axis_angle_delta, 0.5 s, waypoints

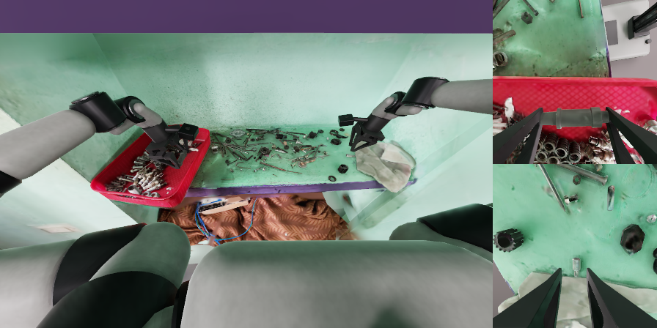R 522 -350 55, 5 15 -99, 97 -24 1, 29. L 431 272 80, 1 -29 -96, -99 15 -5, 70. Base. Camera 66 64 432, 69 -1 -72, 0 -100 1

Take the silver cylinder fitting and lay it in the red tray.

right position: 0.2 -1.6 -0.8; rotation: -0.88 0.23 0.42 3.6; gripper: 2.8
left position: -0.3 0.8 -3.3; rotation: 0.60 0.78 0.18 3.3; gripper: 6.0
base: 0.0 0.0 0.0
